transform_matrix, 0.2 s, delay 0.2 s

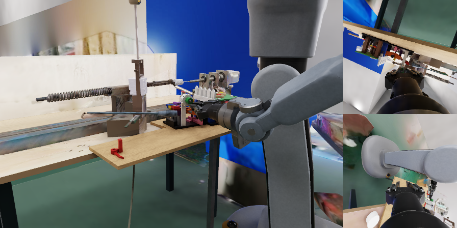R 81 -204 64, 1 71 -71, -1 71 71, 29. L 273 91 112, 82 -57 -3, 53 79 -32, 12. Camera -71 926 307, 44 -86 -25, -89 -45 0
right matrix: -1.000 -0.010 0.010 0.081 0.000 0.709 0.705 -0.204 -0.014 0.705 -0.709 0.064; gripper: 0.029
left matrix: -0.203 0.531 0.823 0.273 -0.244 0.786 -0.568 0.091 -0.948 -0.316 -0.029 0.112; gripper: 0.012

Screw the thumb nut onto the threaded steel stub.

right matrix: -1.000 -0.005 0.008 0.078 0.002 0.708 0.706 -0.205 -0.009 0.706 -0.708 0.062; gripper: 0.028
left matrix: -0.177 0.534 0.827 0.278 -0.251 0.788 -0.562 0.091 -0.952 -0.307 -0.005 0.122; gripper: 0.000
